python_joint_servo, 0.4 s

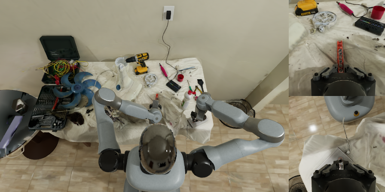R joints -110 -28 63 120 0 24 -66, 346 -304 61, 0 0 -100, 34 94 0, 11. L joints 149 72 -86 -110 -137 -19 -64, 518 -27 14, 70 -9 -71, -12 -99 0, 15. Camera -160 33 1273, 51 3 -86, 2 -100 -2
right.servo_j([-1.923, -0.495, 1.105, 2.091, 0.000, 0.422, -1.156])
right.gripper.move(0.011)
left.servo_j([2.605, 1.261, -1.502, -1.923, -2.387, -0.337, -1.117])
left.gripper.move(0.015)

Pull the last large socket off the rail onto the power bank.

right.servo_j([-1.942, -0.498, 1.101, 2.091, -0.017, 0.415, -1.141])
right.gripper.move(0.027)
left.gripper.move(0.009)
